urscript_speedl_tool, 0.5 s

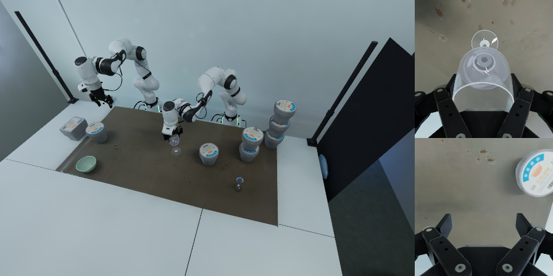R -716 814 1047, 0 100 5, -98 -1 22, 88. L -244 992 904, -7 98 16, -86 2 -51, 76. Camera 1171, 0 74 68, 100 0 0

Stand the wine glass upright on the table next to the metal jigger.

speedl(in_tool([0.000, 0.000, 0.000, 0.00, 0.00, 0.00]), a=5) # right
rq_move(0) # right
speedl(in_tool([0.144, -0.010, -0.027, -0.06, 0.00, -0.36]), a=5) # left
rq_move(115) # left
